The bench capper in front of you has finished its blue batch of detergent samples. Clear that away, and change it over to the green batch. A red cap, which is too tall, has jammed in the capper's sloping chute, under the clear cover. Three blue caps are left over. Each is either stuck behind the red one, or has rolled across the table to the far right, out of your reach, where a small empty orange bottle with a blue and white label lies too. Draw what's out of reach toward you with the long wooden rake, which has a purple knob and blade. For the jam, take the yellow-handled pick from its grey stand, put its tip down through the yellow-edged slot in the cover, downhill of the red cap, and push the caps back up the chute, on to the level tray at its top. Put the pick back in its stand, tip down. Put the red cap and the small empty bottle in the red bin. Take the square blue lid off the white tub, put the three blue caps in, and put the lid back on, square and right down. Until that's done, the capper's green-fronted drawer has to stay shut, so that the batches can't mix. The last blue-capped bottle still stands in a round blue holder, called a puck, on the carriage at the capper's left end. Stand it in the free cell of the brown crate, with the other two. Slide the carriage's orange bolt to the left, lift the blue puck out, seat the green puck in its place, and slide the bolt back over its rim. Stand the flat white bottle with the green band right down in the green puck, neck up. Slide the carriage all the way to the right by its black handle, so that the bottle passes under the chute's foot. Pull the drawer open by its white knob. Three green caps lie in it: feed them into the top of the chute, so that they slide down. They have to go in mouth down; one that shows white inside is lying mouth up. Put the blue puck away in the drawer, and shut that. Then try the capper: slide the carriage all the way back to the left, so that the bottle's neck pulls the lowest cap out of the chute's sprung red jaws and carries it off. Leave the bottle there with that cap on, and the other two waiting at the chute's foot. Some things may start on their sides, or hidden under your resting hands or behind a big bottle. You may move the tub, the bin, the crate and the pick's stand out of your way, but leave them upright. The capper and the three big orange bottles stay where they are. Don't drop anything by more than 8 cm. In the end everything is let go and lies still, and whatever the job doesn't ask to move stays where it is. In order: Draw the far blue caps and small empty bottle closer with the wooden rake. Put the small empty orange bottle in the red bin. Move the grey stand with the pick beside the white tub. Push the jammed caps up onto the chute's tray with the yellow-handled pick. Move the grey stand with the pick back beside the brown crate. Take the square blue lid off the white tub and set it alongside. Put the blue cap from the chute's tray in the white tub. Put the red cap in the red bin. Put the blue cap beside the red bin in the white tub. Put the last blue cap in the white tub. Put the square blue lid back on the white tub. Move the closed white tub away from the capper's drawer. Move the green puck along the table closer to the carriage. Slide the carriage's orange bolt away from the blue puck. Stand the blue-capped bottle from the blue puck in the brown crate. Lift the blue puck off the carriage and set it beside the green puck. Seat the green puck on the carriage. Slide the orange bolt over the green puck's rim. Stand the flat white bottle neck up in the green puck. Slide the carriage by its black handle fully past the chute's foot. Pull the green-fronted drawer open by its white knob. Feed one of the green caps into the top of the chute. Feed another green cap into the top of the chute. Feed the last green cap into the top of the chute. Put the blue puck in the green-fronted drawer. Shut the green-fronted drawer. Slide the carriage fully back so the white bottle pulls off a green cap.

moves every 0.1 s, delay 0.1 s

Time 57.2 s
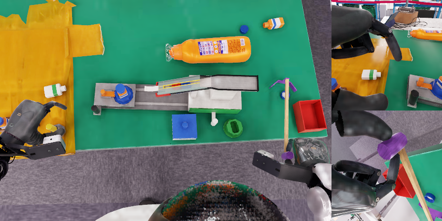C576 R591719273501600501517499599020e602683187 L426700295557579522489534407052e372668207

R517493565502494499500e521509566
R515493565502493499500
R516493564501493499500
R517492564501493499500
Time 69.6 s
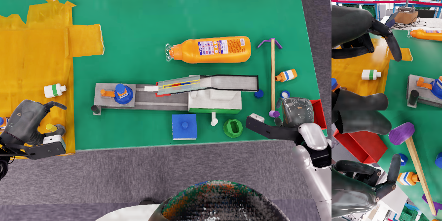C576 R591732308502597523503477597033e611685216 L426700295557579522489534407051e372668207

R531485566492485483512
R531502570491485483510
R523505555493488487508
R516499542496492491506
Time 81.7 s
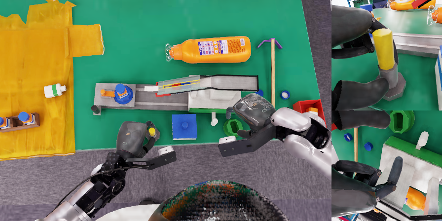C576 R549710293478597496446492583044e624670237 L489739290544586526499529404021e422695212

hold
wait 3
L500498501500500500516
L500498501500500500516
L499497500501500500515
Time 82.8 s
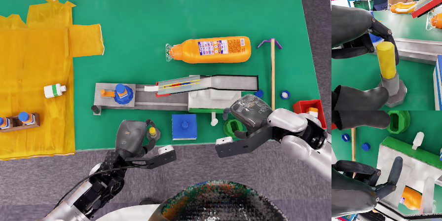C576 R545711291477597494445492583044e621672238 L489733290544586527500530405037e421695211

R437509479492495508500 L496465497
R435509491493495508505 L475473499498508505505
R435509501493495508505 L455481501496516510505
R436508516493495508500 L444483506497518513506
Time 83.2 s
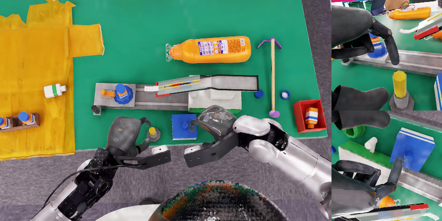C576 R520716285468593481440495580046e605682242 L482721289543588520490526404038e412693211

R436508526493495508500 L446482506497518512505
R451504525496497506500e450500525 L445482506496518512506
R464502517497498504500e463498516 L445481506496518513505
R482501508498499502500 L457485506498514510505
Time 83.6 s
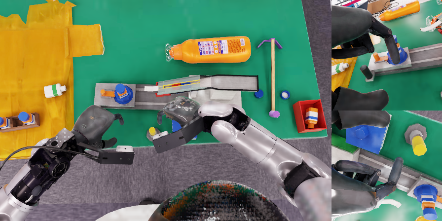C576 R498719292461587471436497577047e585684252 L460714289531595502460514409043e391685220

R494498503 L470489505499510507500
L485496502499505504500
L494498502
hold
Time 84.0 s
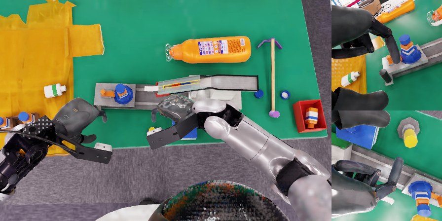C576 R495719293460586470436497577047e581684253 L450710290523597497449509414045e382677225

hold
R489510496500496500490
R478520492500492500490
R482519493500494500500
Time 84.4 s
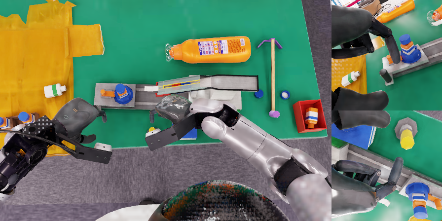C576 R492722292461587469433497574044e579683254 L450710290523597497449509414045e382677225

R493516497
R498512499
R498509498
R499505498500500500473
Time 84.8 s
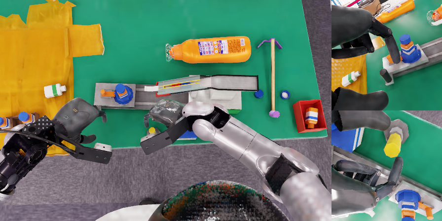C576 R489728291462587468431497572041e575683255 L450710290523597497449509415045e382677225

R500502499499500500473
R500501499500500500494
hold
hold
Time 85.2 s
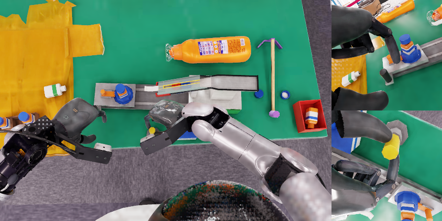C576 R489729291462587468431497572017e574683254 L450710290523597497449509415045e382677225

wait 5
R500498500500501501500
R501496501500501502500
R501492501
R500489502
R500478501
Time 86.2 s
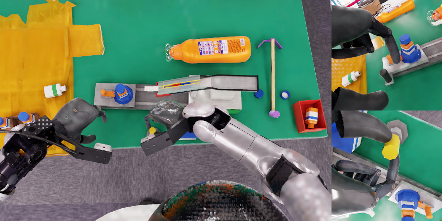C576 R489727290461586468431496572016e575683254 L450710290523597497449509415045e382677225

R500467502
R500467503
R500473503
R500475502
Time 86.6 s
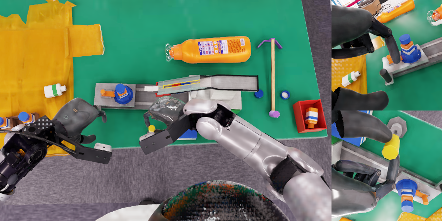C576 R489716290461586467431496572016e577683255 L450710290523597497449509415045e382677225

R500474503
R506468521
R512463539
R515466552
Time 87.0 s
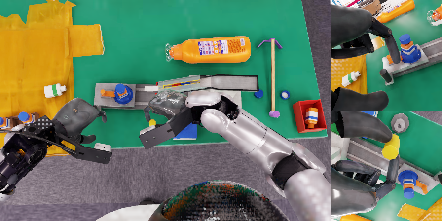C576 R490706295461586467431497572016e577679259 L450710290523597497449509415045e382677225

R516473555
R517477556
R517478557
R510491537
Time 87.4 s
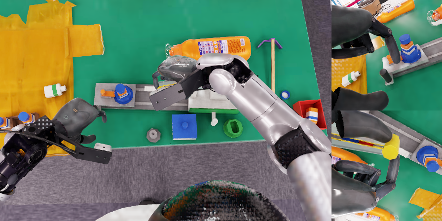C576 R497696316460586467431496572016e576668271 L450710290523597497449509415045e382677225

R503502517
R500505503
R499500501
R499498501
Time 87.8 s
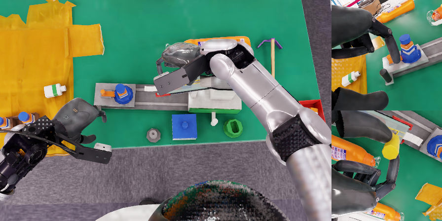C576 R498696323461586468431496573016e574662275 L450710290523597497449509415045e382677225

R499498501
R499498501
R499498501
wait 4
R501501500
R502503499501501500500
R503505499
